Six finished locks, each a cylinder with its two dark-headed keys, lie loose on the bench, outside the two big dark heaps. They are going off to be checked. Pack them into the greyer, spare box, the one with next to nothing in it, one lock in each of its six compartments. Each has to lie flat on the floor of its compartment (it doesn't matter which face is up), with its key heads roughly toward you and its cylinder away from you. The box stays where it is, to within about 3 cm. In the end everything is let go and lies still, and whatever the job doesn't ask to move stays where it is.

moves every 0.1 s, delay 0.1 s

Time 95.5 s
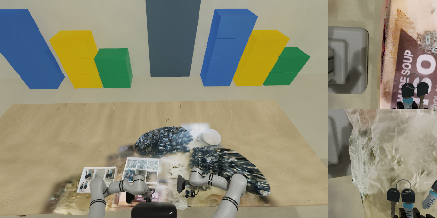C547 R552801329507600500507499600012e593705310 L480797319514599502491500600012e418724312

R499501500500500500489 L500501499500500500489
R499501500500500500489 L500501499500500500489
R500501500500500500489 L500500499500500500489
R499491500 L499488500499498500490
R499481500 L498476500499495500490
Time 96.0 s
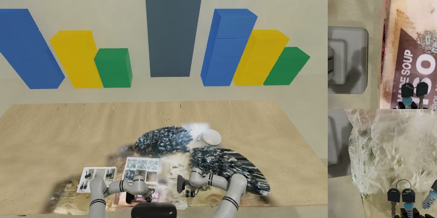C547 R552801329507600500507500600012e593704310 L481796318514599501491500600012e418723312

R496473502500499500490 L489470506501491501490
R493471503500498500490 L481471507501489501490
R486474502501497500490 L472478510500488501490
R481477502 L468485511500487501490
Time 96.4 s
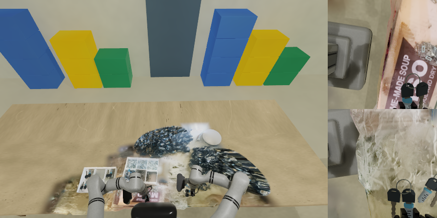C547 R550792328507600499507500600012e592699311 L476786319514599502478501597012e415719313

R475481501500497500490 L464491512500486502490
R472485501500496500490 L464494511500487502490
R470490500501497500490 L463497511500486501490
R469492500501497500490 L463499511500486501490
